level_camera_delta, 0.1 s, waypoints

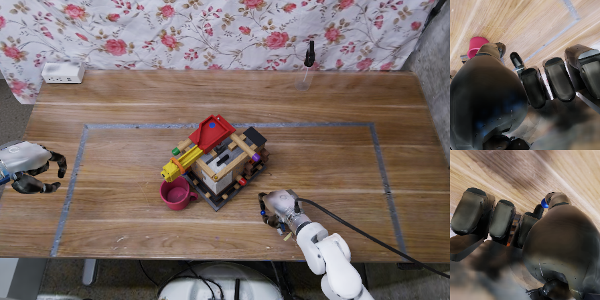R 115 993 341, -32 94 5, 4 6 -100, 11, tips 4 -161 235, 4 -180 236, 9 -150 145, 31 -152 139, 49 -153 126. L -403 768 346, 25 97 -2, 9 0 100, 12, tips -30 160 222, -29 180 219, -17 159 128, 3 163 122, 21 171 111. Camera 1041, 0 87 49, 100 0 0

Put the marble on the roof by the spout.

R488458514500500500489m500500500 L501499500500500500503t500500500i500500500
